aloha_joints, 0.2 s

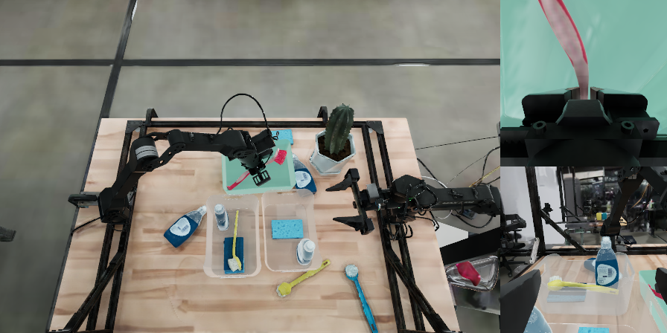R joints 2 5 1 5 -5 3, -23 -215 211, -11 99 3, 99 12 -4, 80. L joints 21 132 95 -37 -3 -4, 181 -12 19, 14 -30 -94, 91 42 0, 10. Camera -297 13 1043, 42 0 -91, 0 -100 0
[0.372, 2.299, 1.666, -0.637, -0.046, -0.062, 0.13, 0.041, 0.088, 0.026, 0.080, -0.081, 0.054, 1.00]

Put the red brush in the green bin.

[0.372, 2.299, 1.667, -0.638, -0.046, -0.062, 0.00, 0.041, 0.088, 0.026, 0.080, -0.081, 0.054, 1.00]
